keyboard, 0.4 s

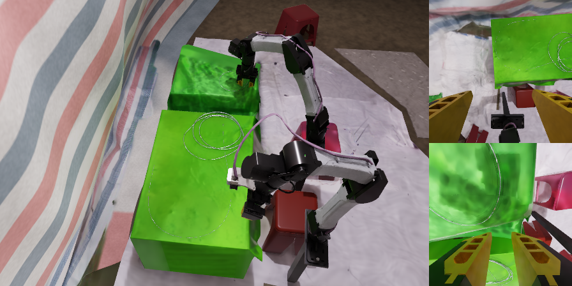R 152 1139 1222, 0 100 0, 97 0 -22, 31. L 94 890 478, -44 89 9, 15 -3 99, 94. Camera 1192, 0 80 61, 100 0 0

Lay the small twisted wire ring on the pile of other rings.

R> d4 f2 w29 e3
